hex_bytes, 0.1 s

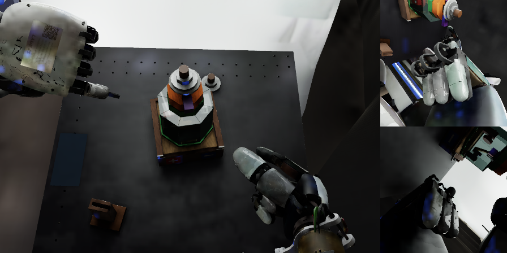R 100 571 242, -30 -26 92, -50 -78 -38, 69, tips 37 119 69, 41 24 77, 23 74 2, 36 73 -13, 47 71 -29. L -164 443 292, 1 99 -11, 100 -2 -4, 59, tips 33 -115 79, 31 -29 82, 25 -73 17, 41 -70 5, 56 -67 -8. Camera 701, 0 89 46, 100 0 0

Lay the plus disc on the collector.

done
